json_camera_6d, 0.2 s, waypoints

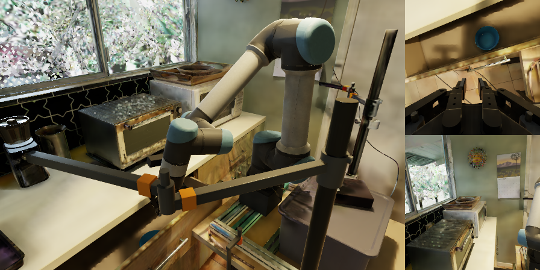R -122 231 756, -25 86 44, 79 -8 61, 22. Camera 642, 0 -91 -42
{"arm": {"position": [-0.122, 0.231, 0.756], "rotation": [-0.565, -0.495, 0.660, 0.786, -0.081, 0.613], "gripper": 0.022}}

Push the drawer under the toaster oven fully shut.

{"arm": {"position": [-0.118, 0.271, 0.784], "rotation": [-0.487, -0.597, 0.637, 0.844, -0.136, 0.518], "gripper": 0.022}}
